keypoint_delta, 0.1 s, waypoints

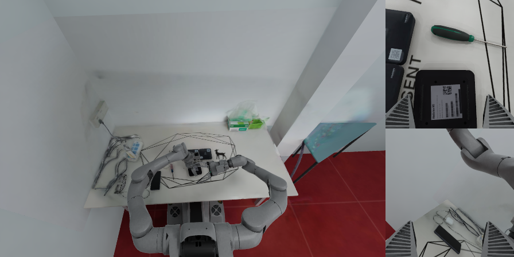R -8 1033 486, -96 16 -22, -27 -60 75, 117. L -10 1219 624, 28 96 4, 19 -1 -98, 118. Camera 1258, -2 75 66, 100 2 0

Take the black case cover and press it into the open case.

R500500500501502497499497504 L483458502500501498498499507
